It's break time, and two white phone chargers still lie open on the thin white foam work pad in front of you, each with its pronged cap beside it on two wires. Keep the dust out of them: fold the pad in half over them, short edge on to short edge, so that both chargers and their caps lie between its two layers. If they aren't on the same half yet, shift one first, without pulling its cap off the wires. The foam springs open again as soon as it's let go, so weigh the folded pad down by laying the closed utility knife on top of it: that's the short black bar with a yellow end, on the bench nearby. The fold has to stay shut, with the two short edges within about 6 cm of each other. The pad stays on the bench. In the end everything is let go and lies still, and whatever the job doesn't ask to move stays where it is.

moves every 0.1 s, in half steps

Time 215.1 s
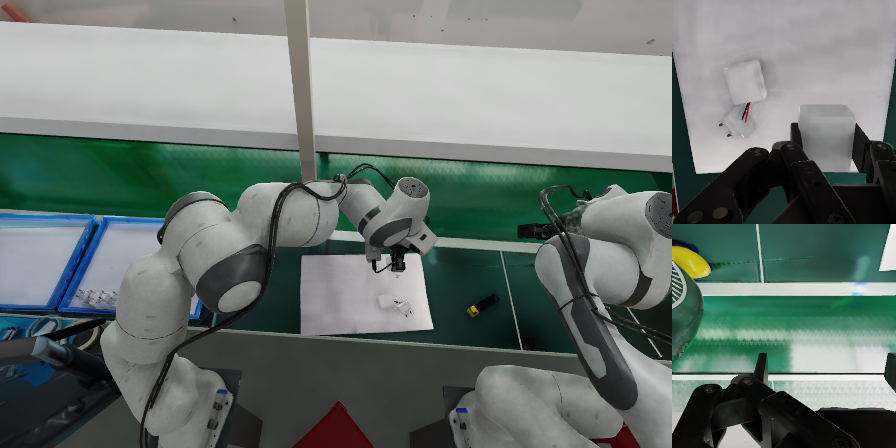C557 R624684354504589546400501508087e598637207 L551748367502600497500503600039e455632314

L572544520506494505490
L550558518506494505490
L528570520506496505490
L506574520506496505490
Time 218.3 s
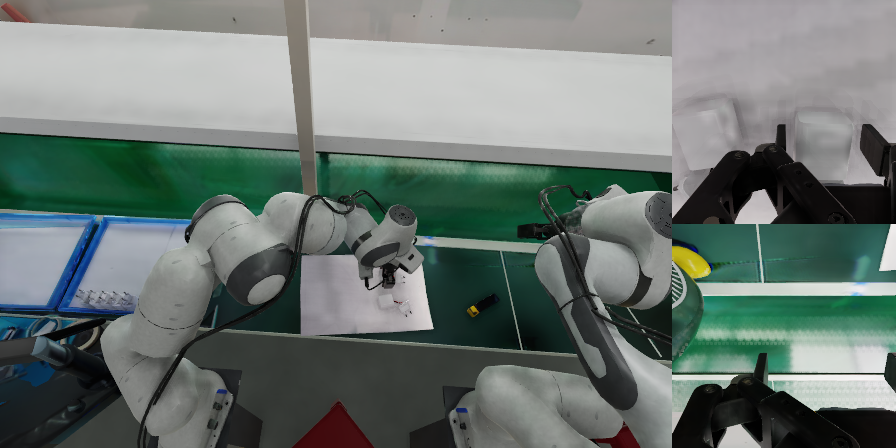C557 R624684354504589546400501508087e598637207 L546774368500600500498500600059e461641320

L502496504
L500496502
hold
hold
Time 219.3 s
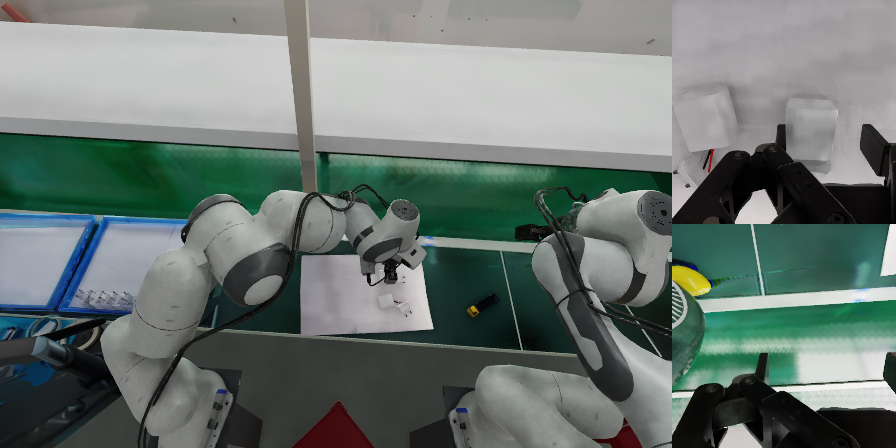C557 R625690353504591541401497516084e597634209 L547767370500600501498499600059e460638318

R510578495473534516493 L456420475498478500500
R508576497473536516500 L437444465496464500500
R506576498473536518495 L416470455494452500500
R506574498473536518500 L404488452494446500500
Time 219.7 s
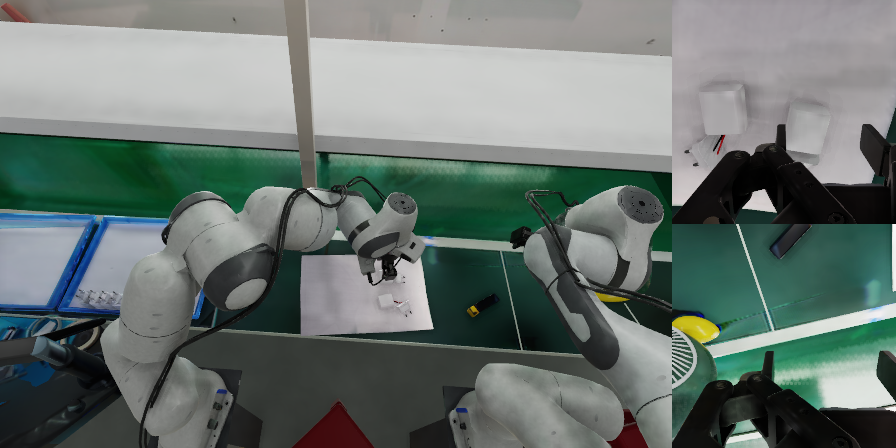C557 R626702352502596529405493532078e596627218 L541759368499600502481498598059e455632314

R506572498473536518500 L400496450496444498495
R506570500473536518500 L402496452498442496495
R506568502473536516495 L404494450498442496495
R506566505475536516495 L406492449498442494500
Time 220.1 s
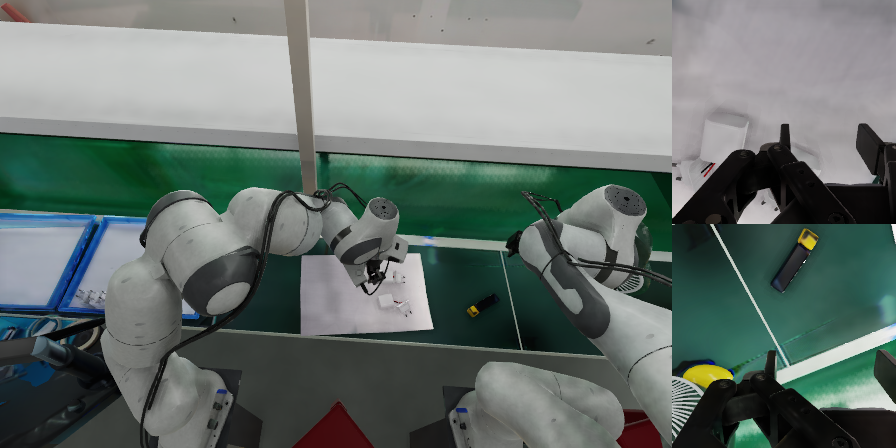C557 R627714351498599516413491548073e596621228 L528760364497600500455498589054e449626310

R507566507475536516494 L407490447500442494500
R507566507475536518500 L410490449500442494500
R507566509475536518495 L409490447500444494500
R507568511475536518500 L410490449500444494500
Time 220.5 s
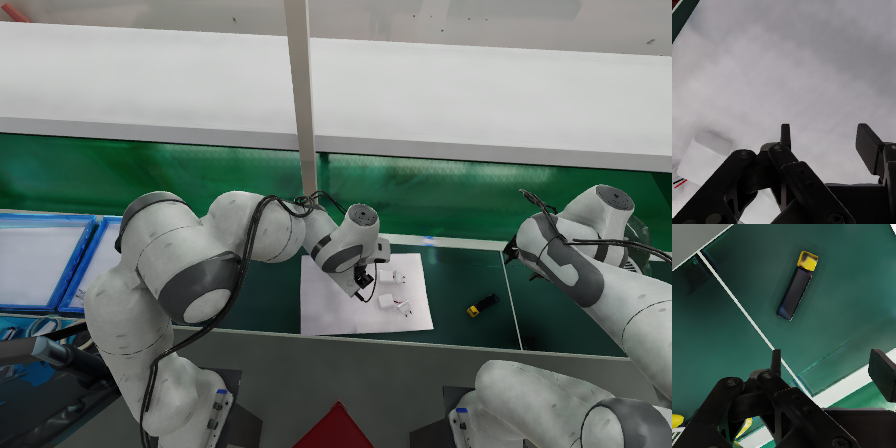C557 R628724350492600505423491563067e598616240 L516761359497600500431498573054e444621306

R509570511475536518495 L410492449500442494494
R509570513475536518500 L410492451502442494494
R509570513475538516500 L412490451502442494495
R511572515475538516500 L414490451502442494500
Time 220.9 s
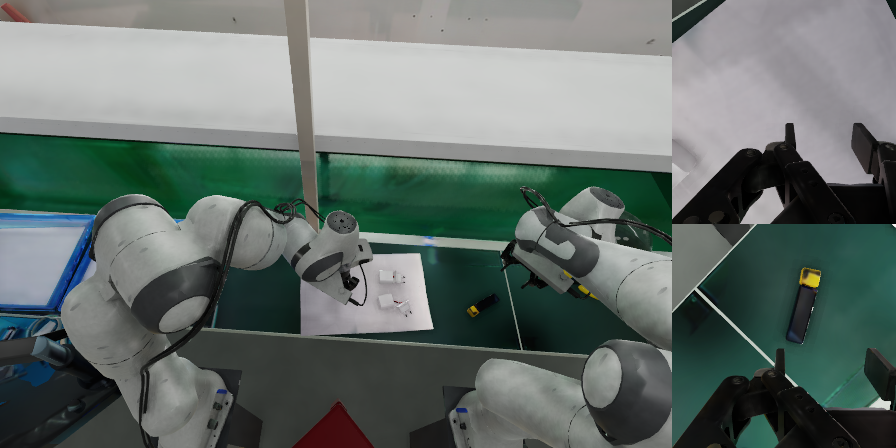C557 R628735349484599494435494575063e602612254 L504761355497600500414497550047e437618301

R509572513475538518495 L414490451502442494500
R507574513477538518495 L416490451502442494500
R503578510481530514500 L416490451502442494500
R499584508487524509500 L416490453502444494500
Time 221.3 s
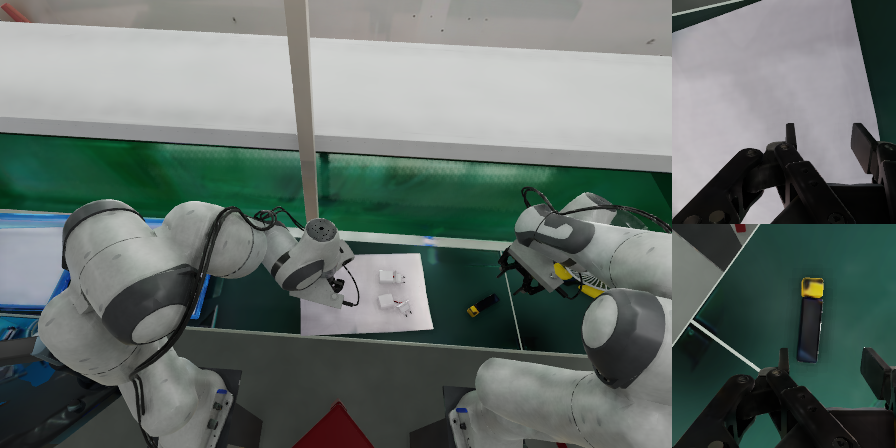C557 R628746348476596486447499585058e607611269 L492762350497600500403497524047e431615296

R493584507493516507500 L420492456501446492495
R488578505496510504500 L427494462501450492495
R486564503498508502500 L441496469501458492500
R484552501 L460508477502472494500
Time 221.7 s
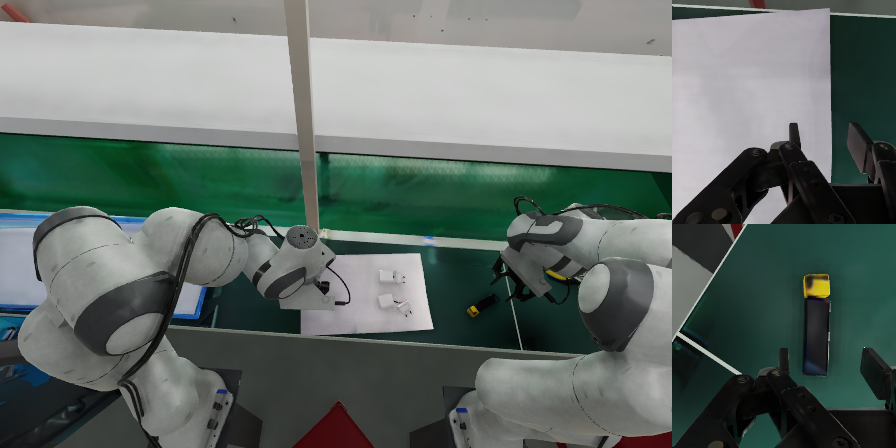C557 R628757348474595484451501587058e610612279 L482763345497600499400497501042e426613293

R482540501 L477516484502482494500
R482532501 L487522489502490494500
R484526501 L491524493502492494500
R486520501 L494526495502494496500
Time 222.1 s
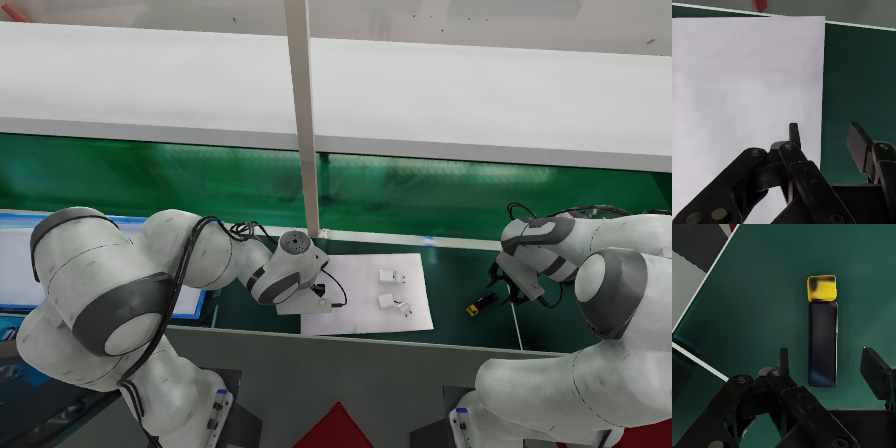C557 R626762347474595483452502588058e611613284 L480765344498600500400498497042e426613293

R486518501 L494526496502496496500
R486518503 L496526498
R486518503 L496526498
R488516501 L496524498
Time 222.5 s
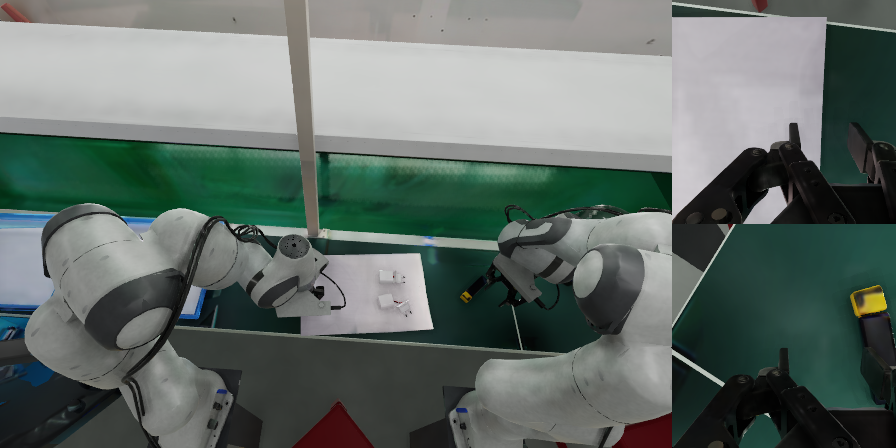C557 R626765347474595483452502588058e612614285 L480768343499600500400499496042e428614295

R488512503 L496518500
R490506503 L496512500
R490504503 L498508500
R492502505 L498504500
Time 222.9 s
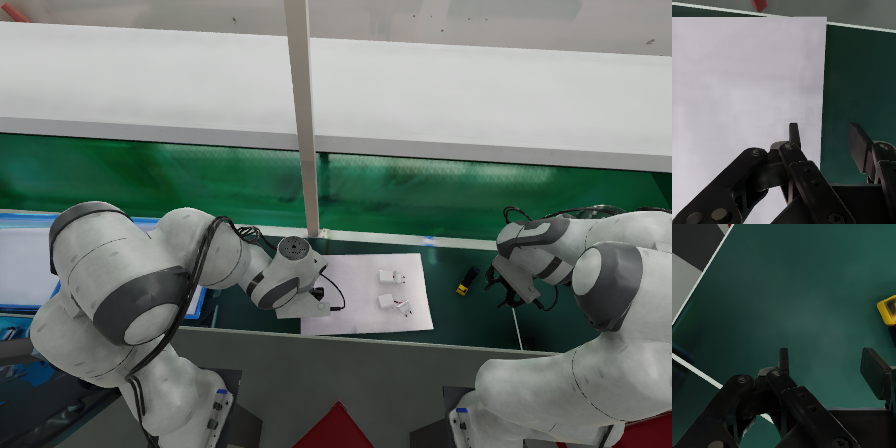C557 R625766347474595483452502588058e612614286 L479770343499600500400499496042e429614296

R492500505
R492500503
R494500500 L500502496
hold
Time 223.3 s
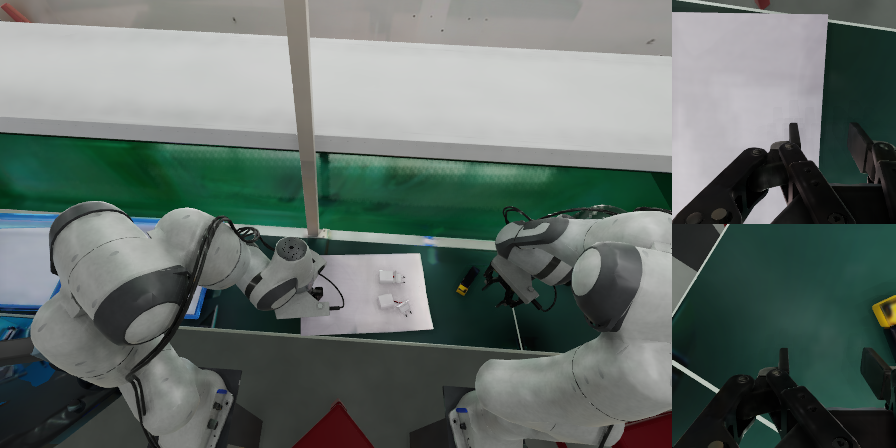C557 R624766348473595485452501588058e612614286 L479770343500600500400500494042e429614296

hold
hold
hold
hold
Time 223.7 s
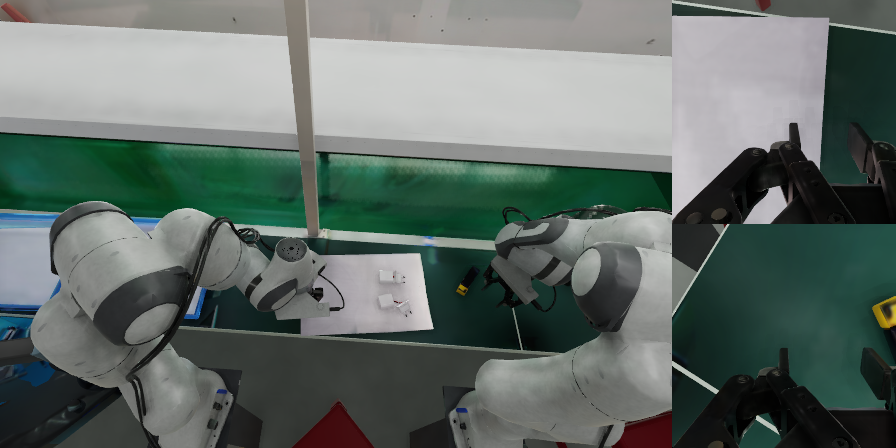C557 R624766347473595485452500588058e612614286 L479770343500600500400500495042e429614296

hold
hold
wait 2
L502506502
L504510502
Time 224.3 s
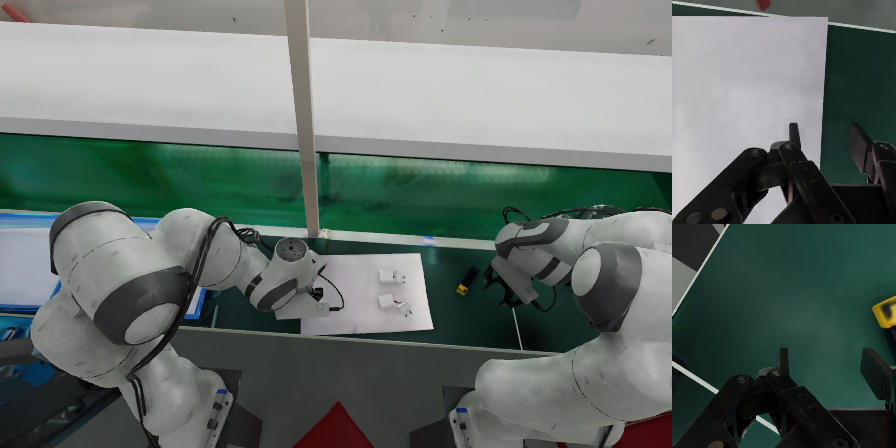C557 R624766348473595485452500588058e612614286 L479770343500600500400500495042e429614296

L504514502
L504518502
L506522502
L506520502
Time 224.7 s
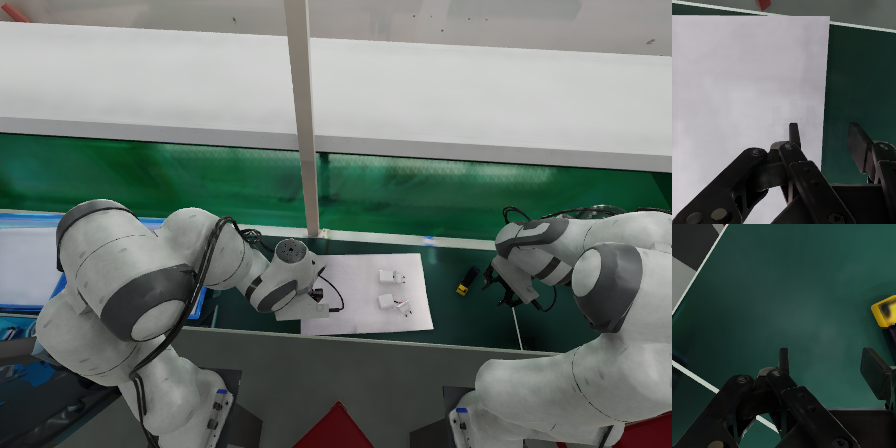C557 R624766348473595485452500588058e611614286 L479772343500600501400500495042e431615298

L506522502
L506522504
L508520503
L508522505
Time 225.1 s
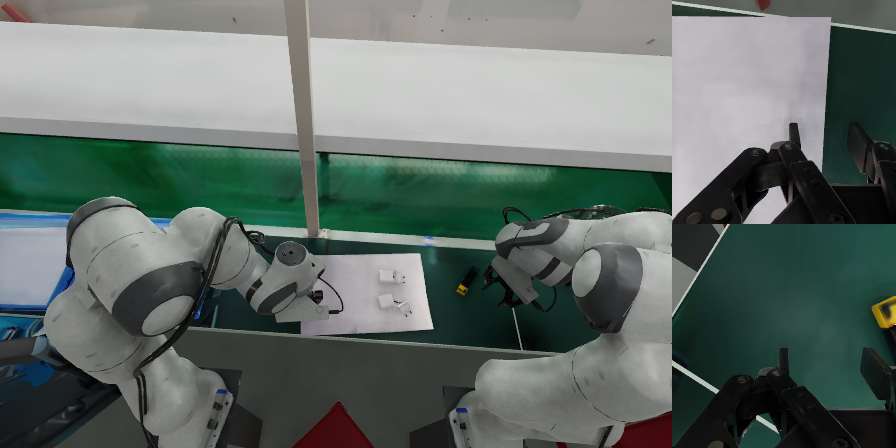C557 R624766347473595485452500588058e611614286 L479775343500600501400500495042e433616299

L508522505
L508520505
L508522505
L508524505
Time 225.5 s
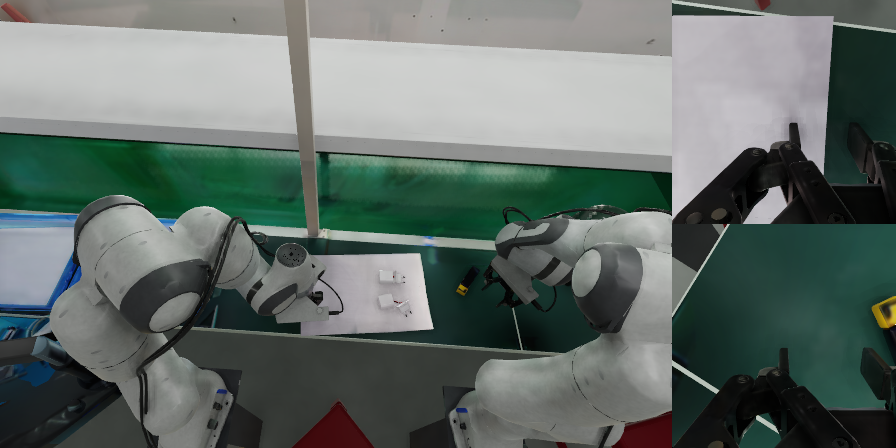C557 R624766347473595485452500588058e611614286 L479776343500600501400500495042e434617301

L500500500
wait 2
L500498500
hold
R494502525500488500500 L500496500
R486502547500476500500 L500496500
R480504570500464500500 L500494500500500500460
R477510584498458500500 L500494500500500500460
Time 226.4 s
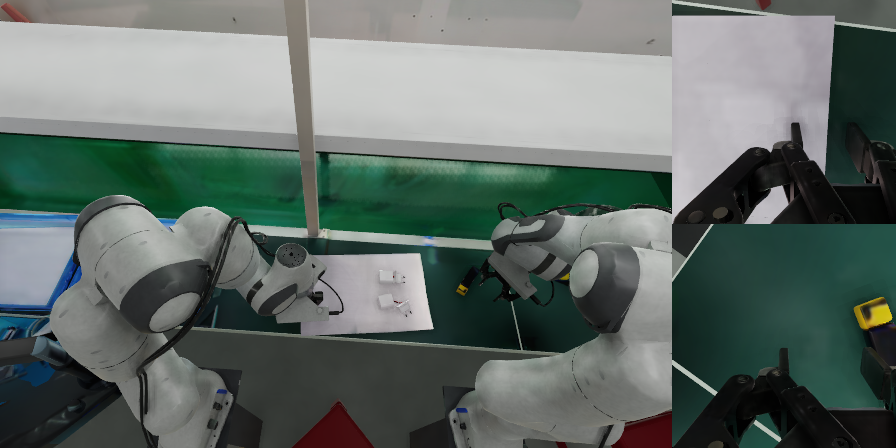C557 R622764353475596486444498583058e611614288 L480776343501600501400501496034e434617301

R479516588494456500500 L498496498500500500461
R481522588492454501500 L492498499498498502471
R486532579492458501500 L490498497498498502480
R490540573492460499500 L490498497498498502489
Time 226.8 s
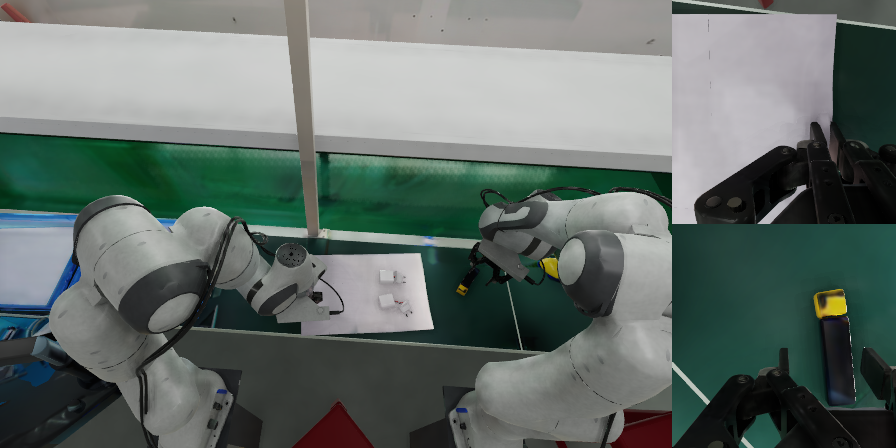C557 R618764365478596482429497570058e611617296 L480775343501600501400501496009e434616300

R496552550492472499500 L492498497498500502492
R500560530492482499500 L492498497498500502492
R505558516492488499500 L496468496498500502492
R509554509494492498500 L502438496
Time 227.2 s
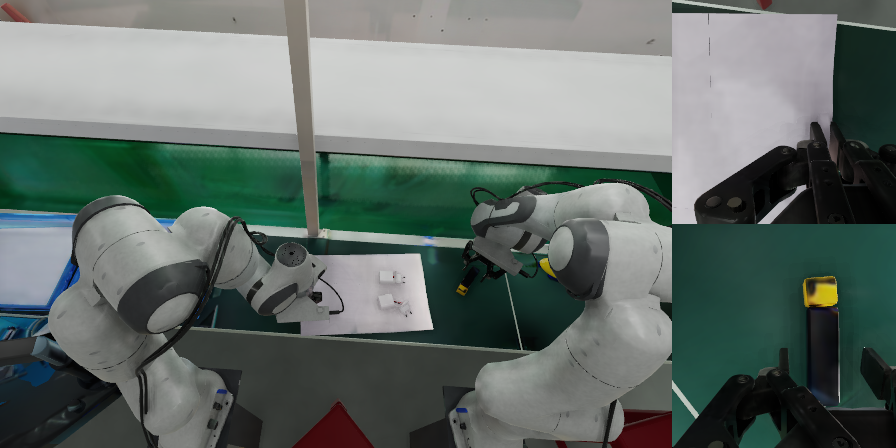C557 R616770368479595478424498565058e612620303 L479775343500600501400500495009e433616299

R511546511496494498500 L506424498
R511536513498494496500 L518406499
R509528513498494496500 L528396500500500500492
R509522513500494496500 L532406497
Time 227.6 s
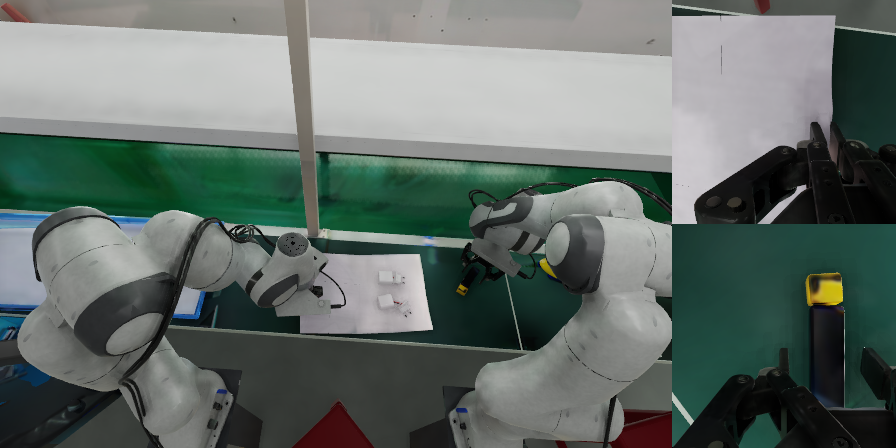C557 R617772368479595477424498564058e612622306 L480764343499600499400499496009e425613292

R509520513500494496500 L544406496500502500492
R509520511500494496500 L554408494
R509520511498494498500 L554418492
R507518509 L563422491502502500492
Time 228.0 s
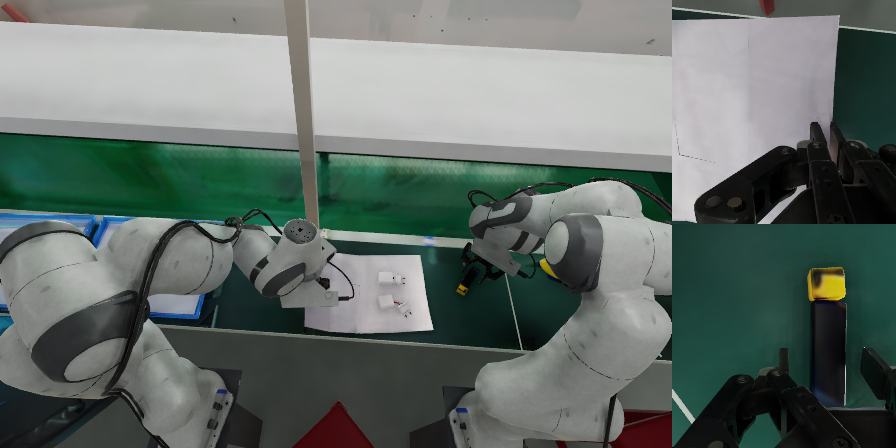C557 R617773369480595477422499563058e613622307 L486752343500600499400499498009e418611285

R505514508 L573424488
R502508504 L569434488500502500492
R500502502500500500460 L577438490500502500492
R500496500500500500460 L584440491500502500492
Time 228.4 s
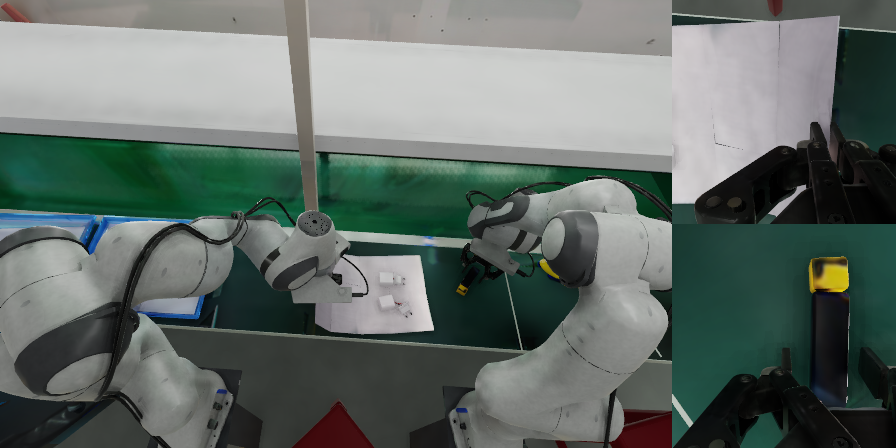C557 R618775370480595475422500562050e613624309 L494743343500600500400500500009e417611283

R500494498502500500460 L580446492
R500494498500500500460 L590454491500502500492
R500494496500500500463 L598464490498504500492
R500494496500502500471 L592476493
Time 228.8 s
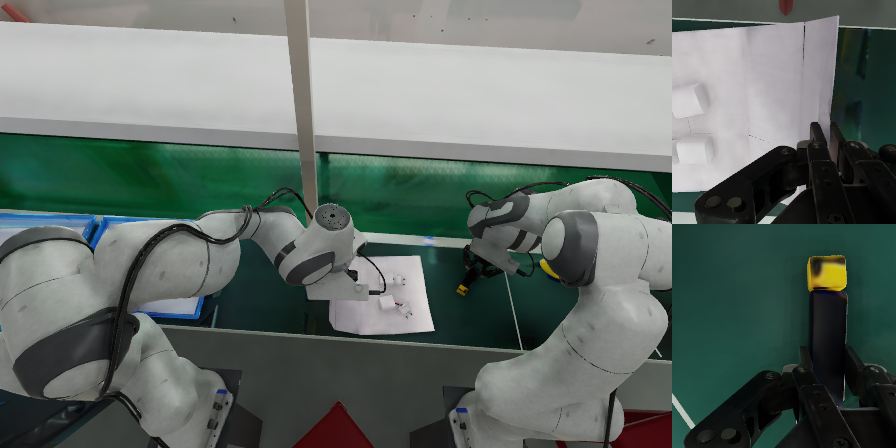C557 R618775370480595476422500562029e613624309 L504735342501600501400501504009e419611283

R500494496500502500471 L600484494498502502492
R500494496500502500471 L608490495498502502492
R500494496 L602494496
R500494496 L606500497498502504492
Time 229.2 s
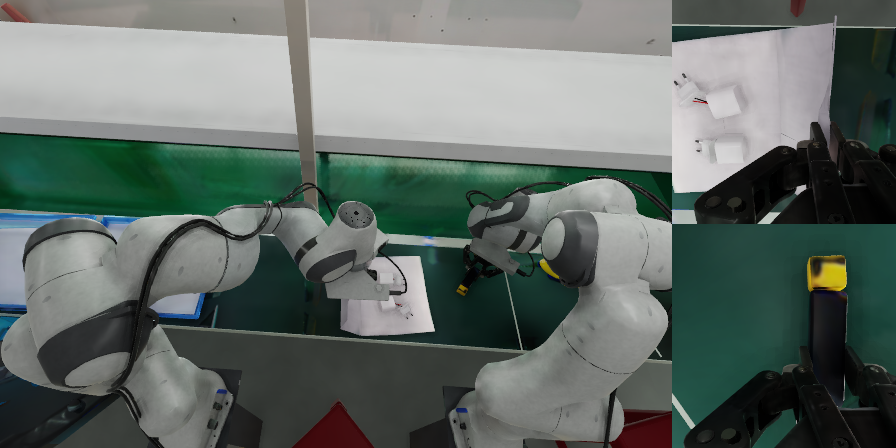C557 R618775370480595476422500562029e613624309 L516732341502600500400502507009e424612286

R500494496 L610504499498504504492
R500494494 L600506502
R500472494 L604514502500502504492
R500452494 L607522503502502506492
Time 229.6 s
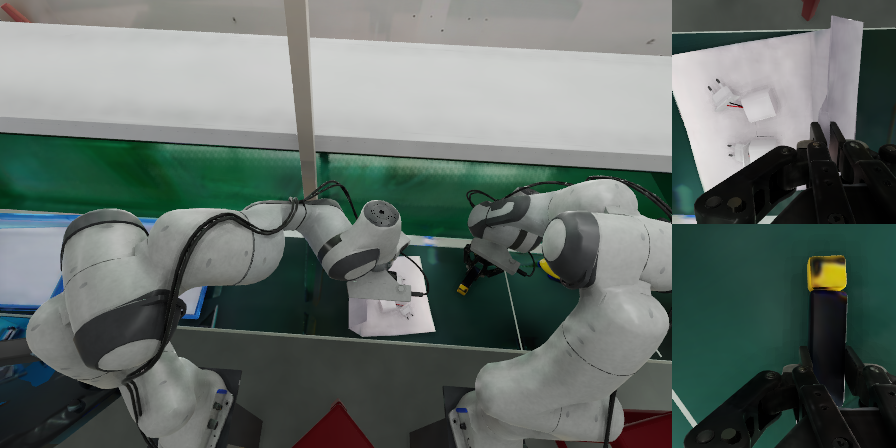C557 R618774370480595476422499562029e613623308 L529732339502600499401502510009e432614291

R500444494 L597524504502502506492
R493432493 L603530506502502506492
R489430491 L607534507502502506492
R487438489 L597532510504502504492
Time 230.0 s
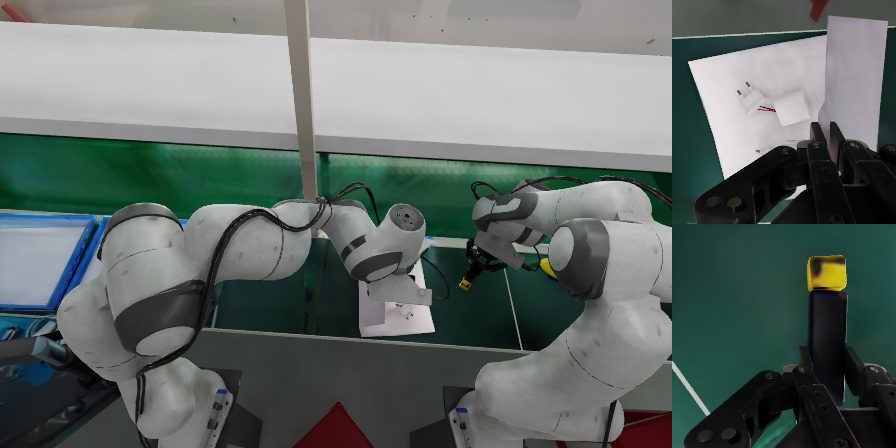C557 R617765371480595477422498563029e612620302 L541735338502600498401502513009e441618296

R481450489501492508490 L599540510504502504492
R475462488505484516490 L601548510504502504492
R473474490506480522490 L591546511504500504492
R465478491508476527490 L595554510504500504492
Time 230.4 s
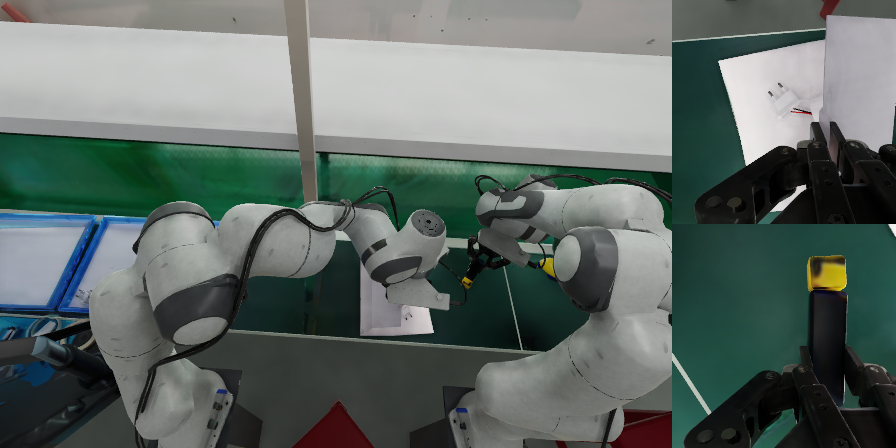C557 R615759370477595478418493557029e611617297 L552740338502600497401502515009e450623301

R459480493511474533490 L595560510504500504492
R461482495511476531490 L587556511506498504492
R454480496511474535490 L585562511506498502492
R448478496513470539490 L581564512506498498492
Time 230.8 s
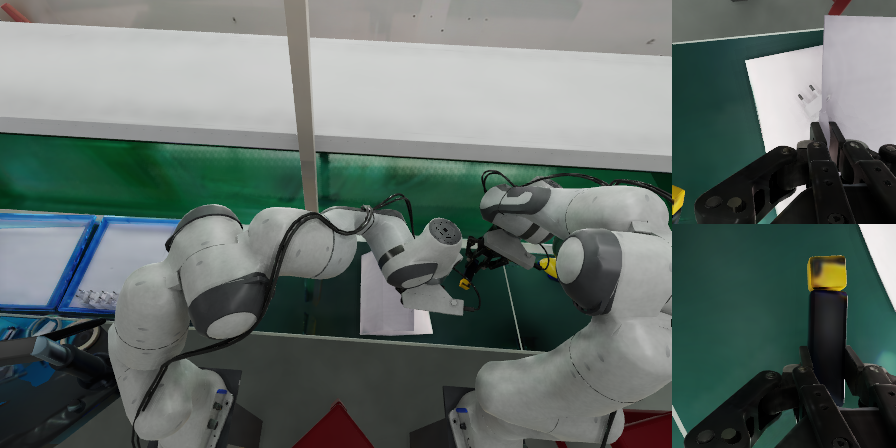C557 R610757369466592479414479546028e611617296 L562747337501600497401502517009e459630305

R440476497515466543490 L579568514505498494492
R442476499515466543490 L576570516505496492492
R454480502513474533490 L562558517505496492492
R460482505513478531490 L557554515505496492492
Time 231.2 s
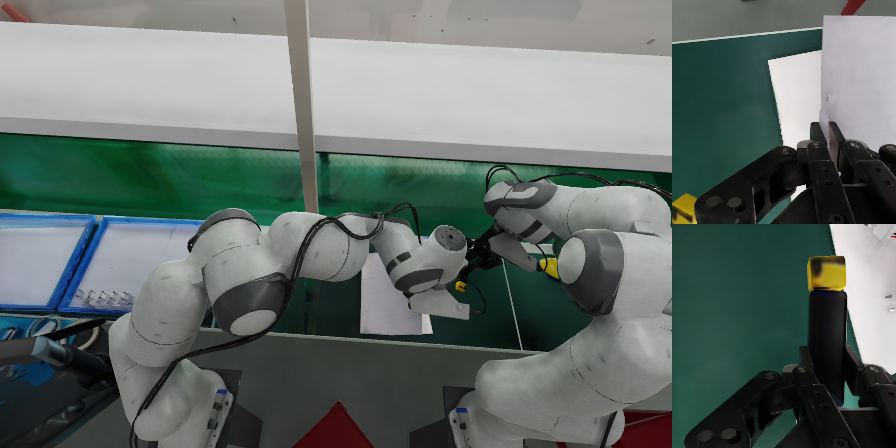C557 R604755367455586478413462530028e611617296 L568755337504600496401504517009e464636307

R463482509510480529490 L555546516507496491492
R463482511510482527490 L553542512507498491492
R467484513508484525490 L549540512507498491492
R475488516508488519490 L541534513507498493492
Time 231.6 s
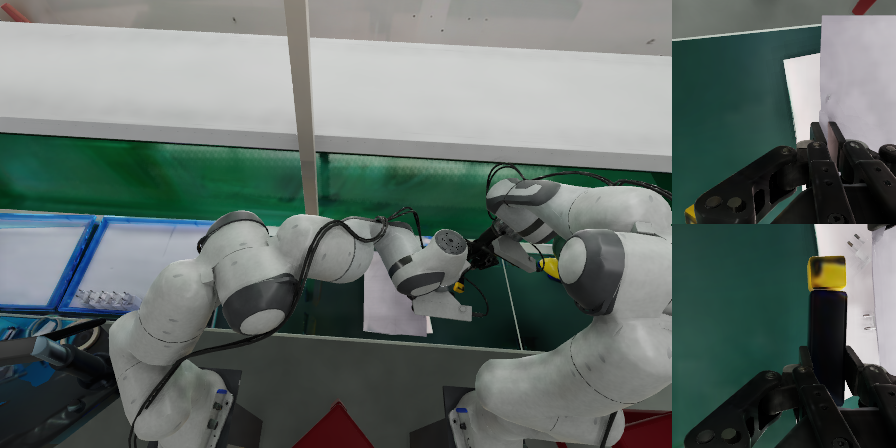C557 R600753366448583477415452520028e611617296 L572759337507600495402507517009e467639308

R475490516506490520490 L533528513506498496492
R475492516506490520490 L529524512506498498492
R473492516506488522490 L525522512508498497492
R471492518506488524490 L523520512508498497492
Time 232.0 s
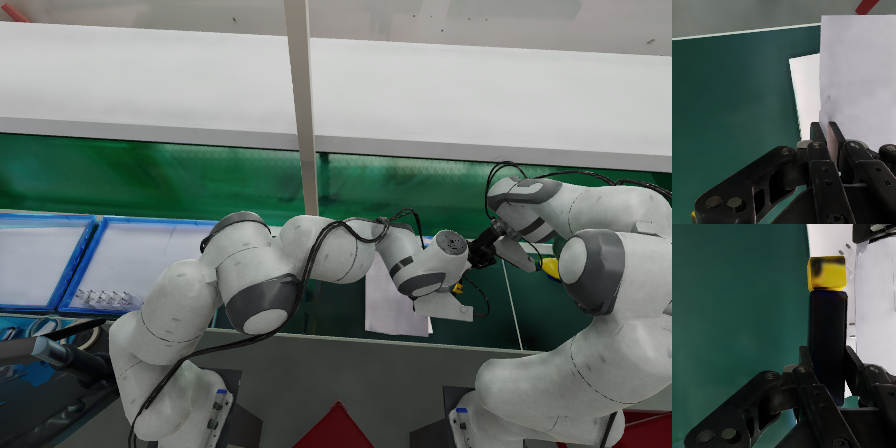C557 R597752365445580476417447514028e612617296 L573759337507600496402508517009e468640309

R471494518506486524490 L523520512508498497492
R476496520506490522490 L521518512506498498492
R482500522503494518490 L515516511
R486502521503498514490 L507508509
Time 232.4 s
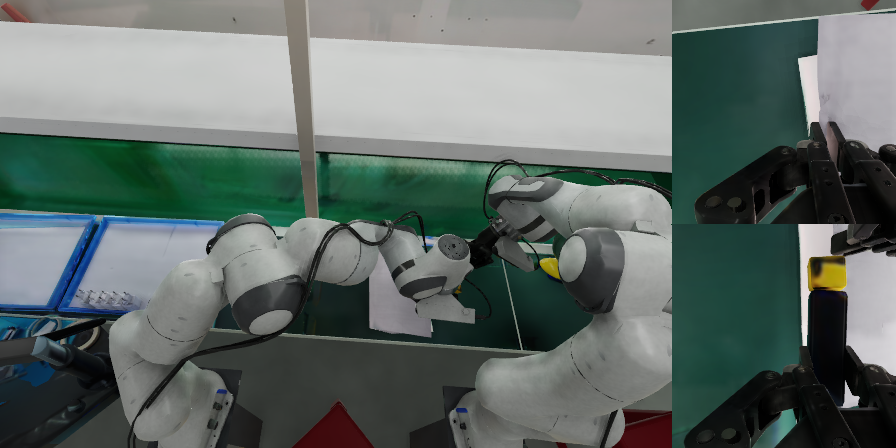C557 R595751365442577475419442509028e612617296 L576762338508600498402508516009e469642309

R488502521501498510490 L502500506
R490502521501500510490 L498492502
R490500521501500510490 L498488500
R491502519501500508490 L496490498
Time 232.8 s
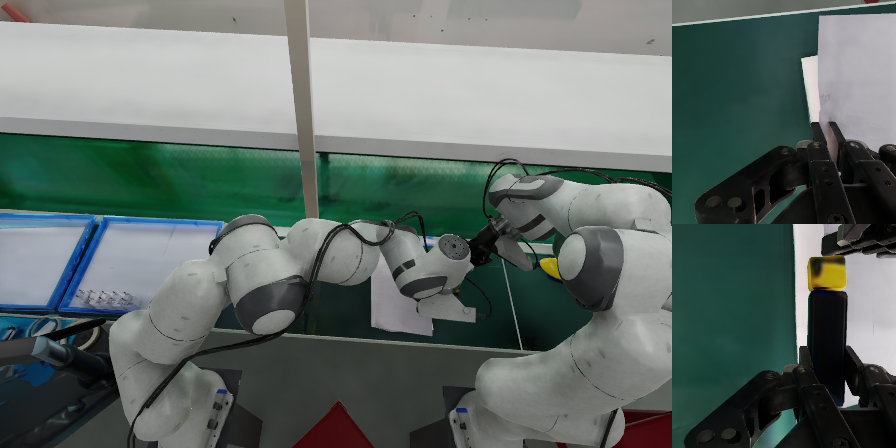C557 R594750366440576476421440508028e612618298 L577763339509600498402509516009e470643310

R497504512 L494492496
R499504508 L492494497
L490494497
L490494499
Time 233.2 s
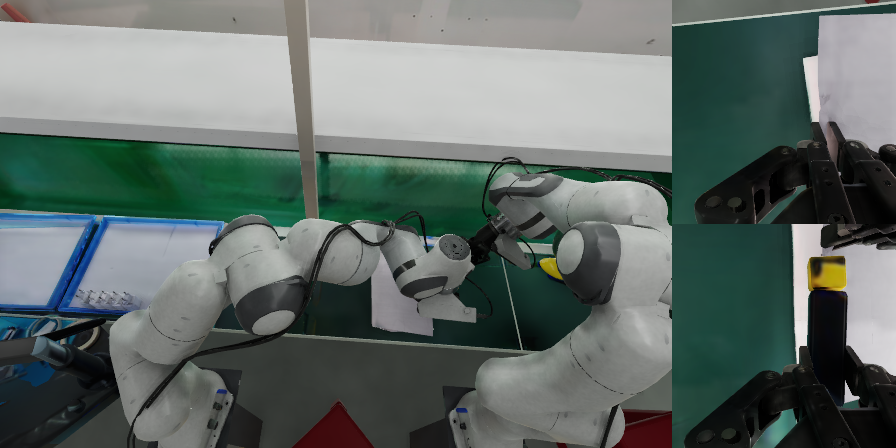C557 R594751368438575475422438508028e613619300 L577762339509600499402509516009e470643310

R500496498 L490496497
R500496496 L490496497
R500496496 L490498497
R500496496 L490500497
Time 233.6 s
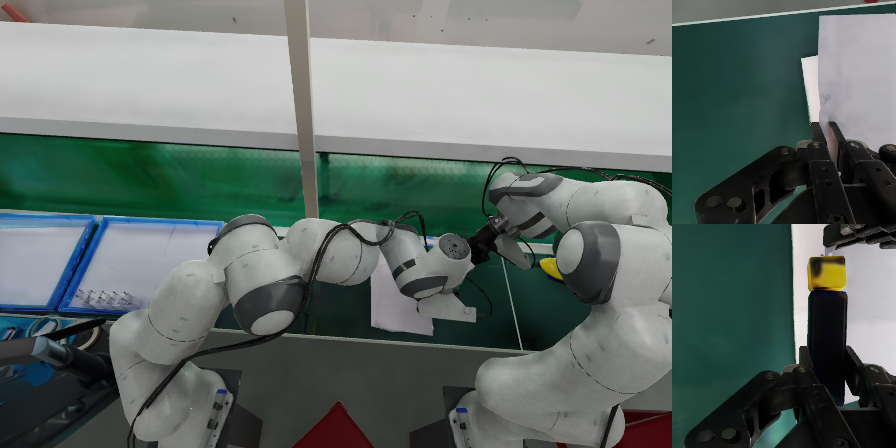C557 R594751368438574475422438508028e613619300 L577762339509600499402509516009e470642309

R500496496 L494500496
R500496496 L496502496
R500496496
R500496496
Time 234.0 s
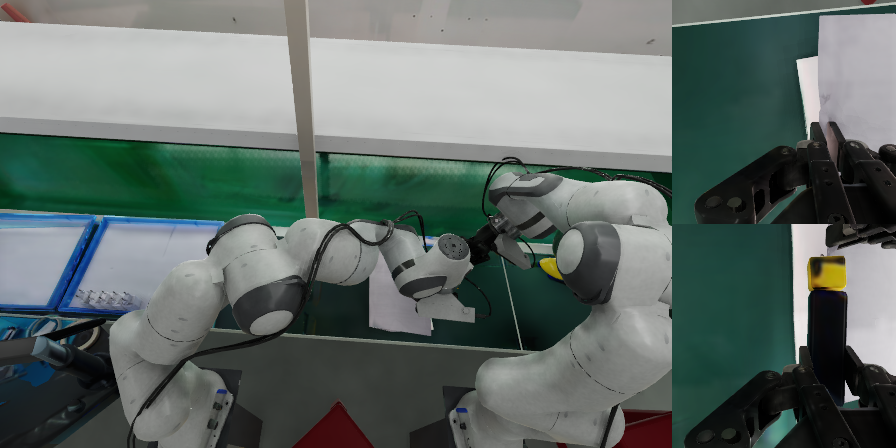C557 R594751368438575475422438508028e613619300 L576762339508600499402508516009e470642309

R500498496
R500498496
R500500494
R500500494
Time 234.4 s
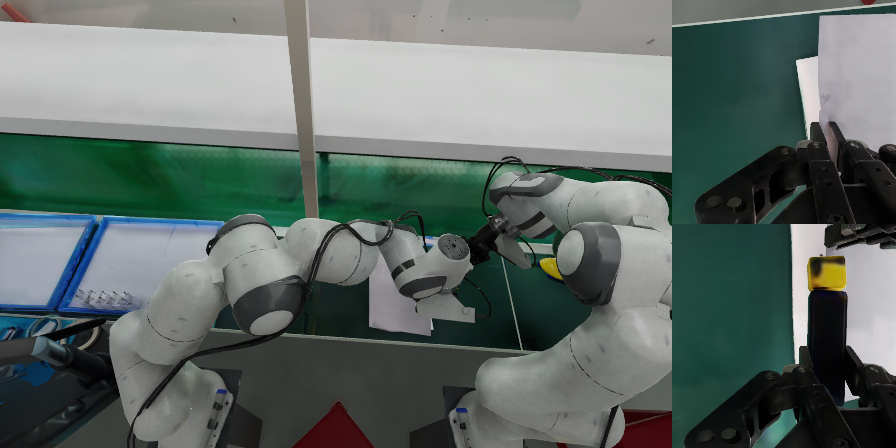C557 R594751368438575475422438508028e613619299 L576762339508600499402508516009e470642309

R500502496
hold
hold
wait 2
R472504506
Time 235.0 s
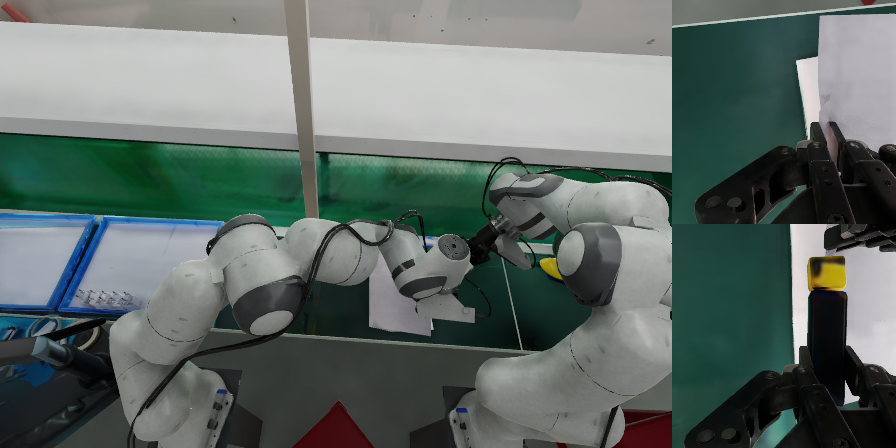C557 R594751367438575475422438508028e613618299 L576762339508600499402508516009e470642309

R445508508
R419512511
R407516514
R409522513
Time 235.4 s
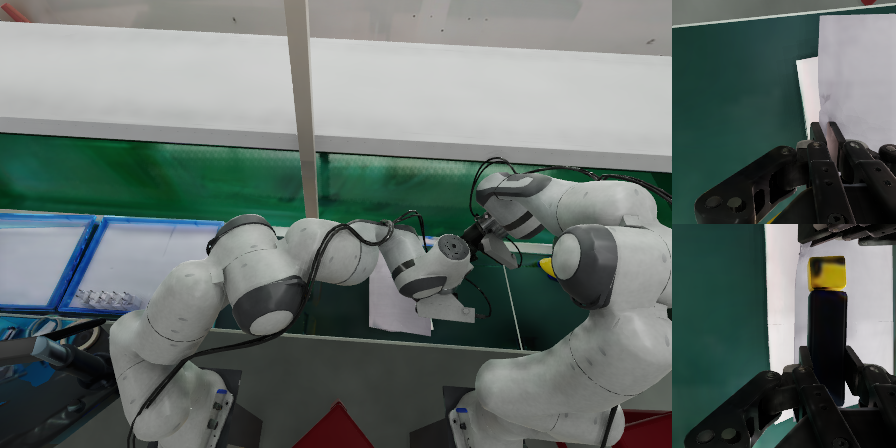C557 R582751368437574474423437507028e611618300 L576762339508600499402508516009e470642309

R417526515
R431534516
R439540515
R457544515
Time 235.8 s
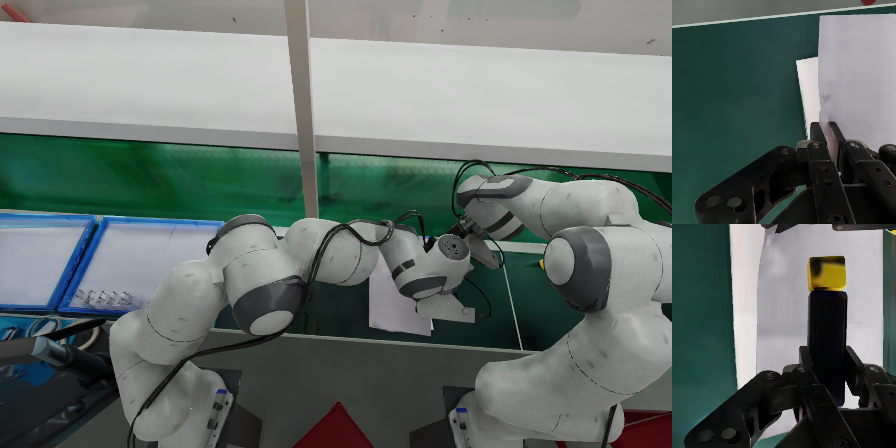C557 R571753368438574475422437507028e608619301 L576762338508600499402508516009e470642309

R469546515
R483538513500504498523
R491528515500504498523
R495520514500502498523
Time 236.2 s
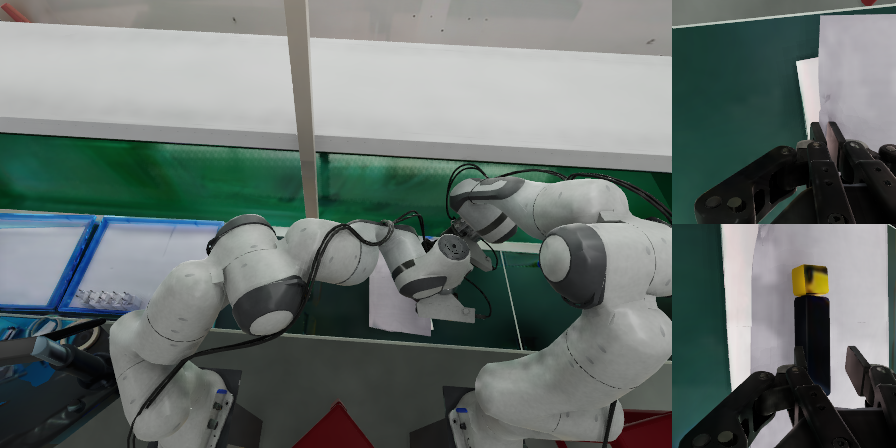C557 R569756368438574475422438508040e608620303 L576762338508600499402508516009e470642309

R497516514500502498515
R497516514500502498507
R497516514
R510494519
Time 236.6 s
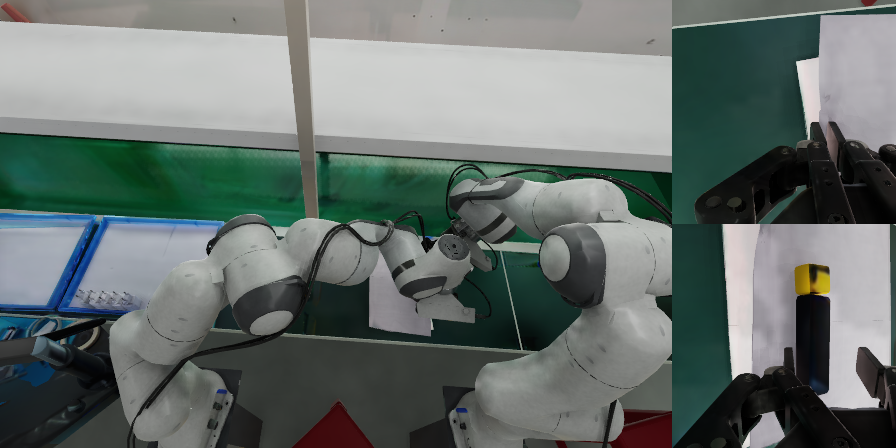C557 R569756369438575475422438508052e608620303 L576762338508600499402508516009e470642309

R522472522
R538454523
R553440516
R576438498498498498500 L502506502500500504492
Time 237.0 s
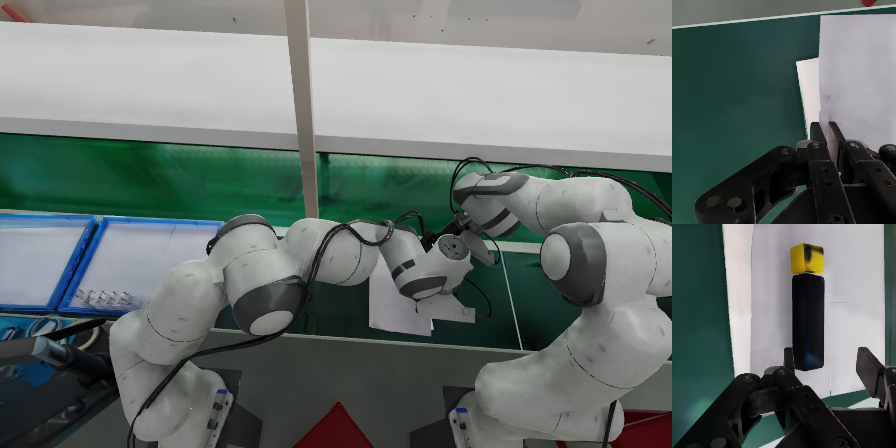C557 R572753374438575478422438509052e608620303 L576762338508600498402508516009e470642309

R593440484500498496500 L502510502501500510492
R588450477 L504512502501500512492
R592458469500498494500 L510516503503500514492
R595464462500496494500 L514520505505500514492
